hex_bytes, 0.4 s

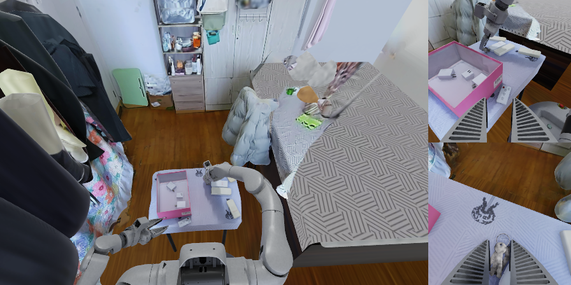R -29 1251 808, -16 87 46, 89 -7 45, 35. L -261 1119 426, 54 64 54, 71 0 -70, 45. Camera 1281, 1 73 68, 100 -1 0

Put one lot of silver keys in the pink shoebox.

7FA7FF831800800800B4D8008008008008008009D8
